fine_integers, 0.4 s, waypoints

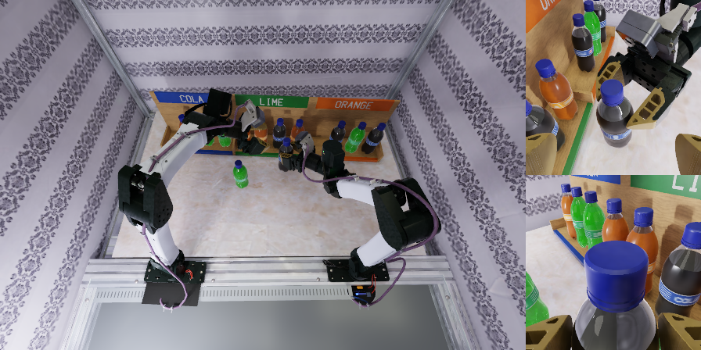R 388 -80 160, 60 77 -21, 78 -63 -5, 54. L 383 -1 246, 8 -89 -44, -99 -11 3, 76. Camera -104 1 848, 49 1 -87, 0 -100 -1
38779,-8000,15959,-18924,-8637,-14899,5426,38284,-62,24645,16416,-14497,9910,7596

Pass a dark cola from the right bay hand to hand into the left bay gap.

38334,-6083,18433,-16204,-10778,-13937,1326,38207,-49,24672,16415,-14554,9920,7574
